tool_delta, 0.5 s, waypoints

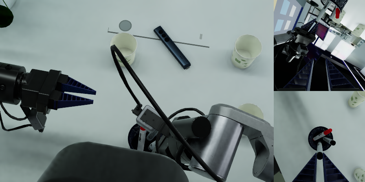R 55 971 240, -36 90 25, 56 -1 83, 15. L -104 899 324, 98 9 -18, 11 53 84, 32. Camera 1140, 0 94 35, 100 0 0

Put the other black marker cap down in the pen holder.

R493501525499500500485 L500500500501500500501
